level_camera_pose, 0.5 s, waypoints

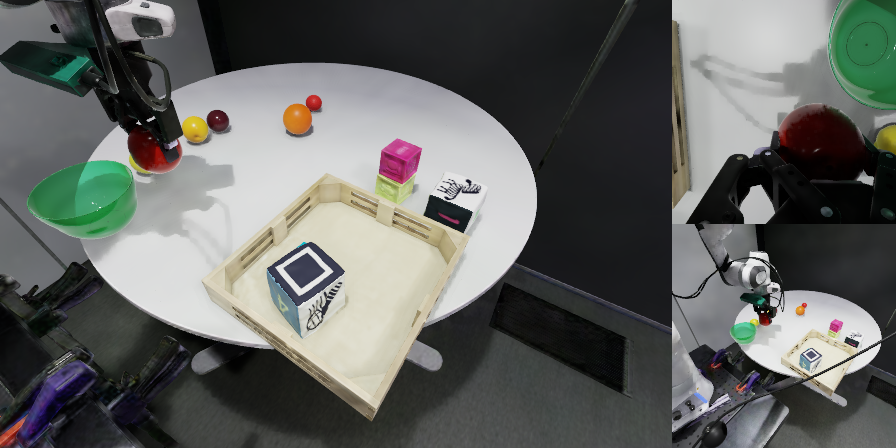R -290 315 463, 1 100 -2, -88 1 48, 72. Camera 444, 1 72 69, 100 -1 0
R427579366501600498412501548072

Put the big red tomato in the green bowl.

R398576354500600500410500543032
